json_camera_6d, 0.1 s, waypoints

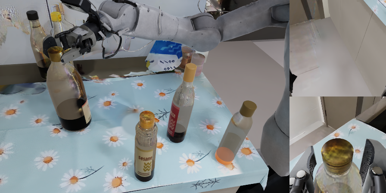R -222 -103 556, -56 60 -57, -83 -39 40, 61. L 258 287 254, -97 4 26, 17 -65 74, 121. Camera 546, 6 -76 -65
{"right": {"position": [-0.222, -0.103, 0.556], "rotation": [-0.015, -0.697, -0.717, -0.831, -0.391, 0.397], "gripper": 0.061}, "left": {"position": [0.258, 0.287, 0.254], "rotation": [-0.194, -0.763, -0.617, 0.173, -0.646, 0.744], "gripper": 0.121}}

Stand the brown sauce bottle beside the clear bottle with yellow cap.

{"right": {"position": [-0.222, -0.103, 0.554], "rotation": [-0.009, -0.696, -0.718, -0.833, -0.393, 0.391], "gripper": 0.062}, "left": {"position": [0.258, 0.287, 0.254], "rotation": [-0.194, -0.763, -0.617, 0.173, -0.646, 0.744], "gripper": 0.121}}
